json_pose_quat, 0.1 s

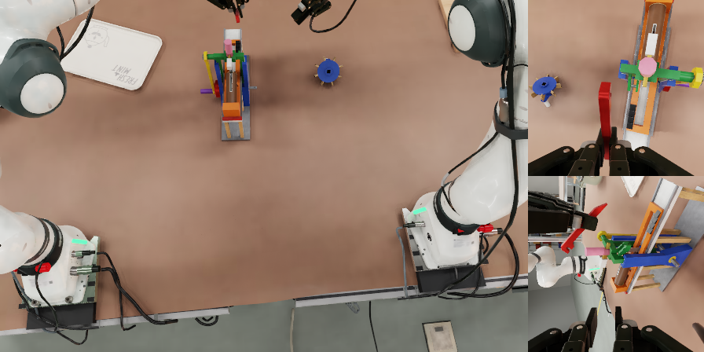R 484 -167 301, -47 77 -43, 23 -36 -90, 23. L 527 -16 286, -13 -19 -97, -8 98 -18, 9. Camera -210 -24 1088, 33 -2 -94, -9 -100 -1
{"right": {"position": [0.484, -0.167, 0.301], "rotation": [0.513, -0.813, -0.235, 0.143], "gripper": 0.023}, "left": {"position": [0.527, -0.016, 0.286], "rotation": [0.066, 0.035, -0.993, 0.093], "gripper": 0.009}}

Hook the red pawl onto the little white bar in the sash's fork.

{"right": {"position": [0.484, -0.168, 0.301], "rotation": [0.518, -0.810, -0.236, 0.142]}, "left": {"position": [0.537, -0.008, 0.255], "rotation": [-0.035, -0.013, -0.999, 0.029], "gripper": 0.000}}
